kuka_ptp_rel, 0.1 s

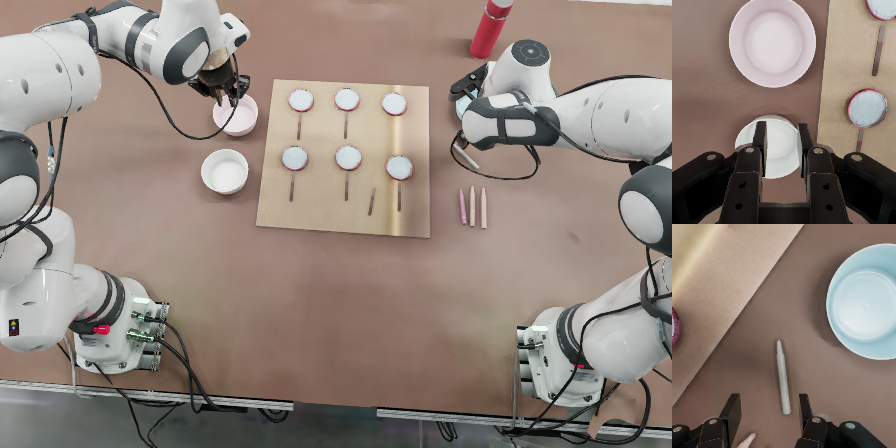R joints 46 10 -21 -137 11 149 -22, 463 -306 101, 4 4 -100, 64 -77 -1, 50. L joints -82 3 54 -130 -2 131 -27, 466 291 201, 0 0 -100, 2 -100 0, 24. Camera -150 0 1206, 31 2 -95, 7 -100 1

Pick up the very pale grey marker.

R: PTP_REL {A1 -0.12, A2 0.18, A3 0.07, A4 -0.07, A5 0.41, A6 0.33, A7 -1.20}
R: GRIP(49.7)
L: GRIP(24.3)
